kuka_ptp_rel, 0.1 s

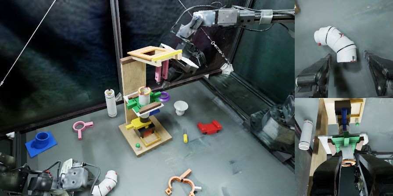R joints -42 2 6 25 62 126, 227 -77 225, -6 49 -87, -99 -10 1, 20. L joints 43 -4 74 73 -36 -13, 69 219 20, -13 -69 -71, -93 34 -16, 60. Camera -225 189 633, 67 -32 -67, -42 -91 1

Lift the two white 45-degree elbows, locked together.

R: GRIP(20.6)
L: PTP_REL {A1 0.15, A2 -0.06, A3 0.55, A4 -1.15, A5 -0.74, A6 0.09}
L: GRIP(60.8)
